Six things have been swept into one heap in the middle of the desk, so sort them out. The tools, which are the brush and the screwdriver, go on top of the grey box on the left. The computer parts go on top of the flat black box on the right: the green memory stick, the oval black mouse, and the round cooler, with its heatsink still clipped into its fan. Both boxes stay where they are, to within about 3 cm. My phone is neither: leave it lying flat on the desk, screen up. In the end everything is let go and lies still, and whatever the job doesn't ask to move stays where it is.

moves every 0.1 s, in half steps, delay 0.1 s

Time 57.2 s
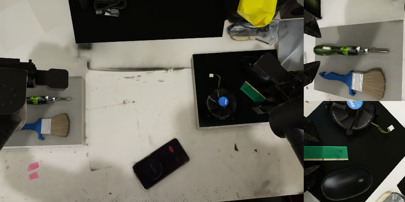C579 R582762306485598513568500574049e604683222 L404742303470595499504500400049e409651224

hold
R503472496
R505442495
R508424500
R507426497
R506456501e514494503
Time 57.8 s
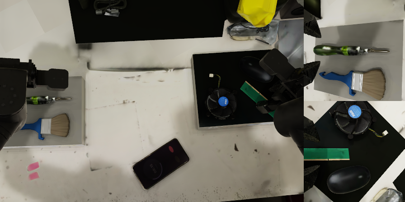C579 R582751304485598512568502573049e608681223 L404742303470595499504500400049e409651224

R503484507e496502497
hold
hold
hold
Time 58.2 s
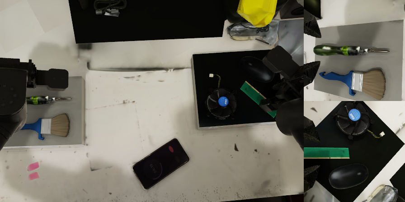C579 R583747305485598513567500574049e609680223 L404742303470595499504500400049e409651224

hold
hold
hold
hold
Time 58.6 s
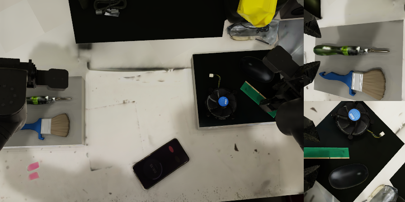C579 R583747305485598513567500574049e609680223 L404742303470595499504500400049e409651224

hold
hold
hold
hold
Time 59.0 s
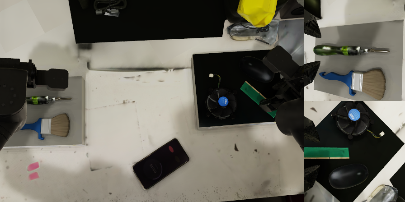C579 R583747305485598513567500574049e609680223 L404742303470595499504500400049e409651224

hold
hold
hold
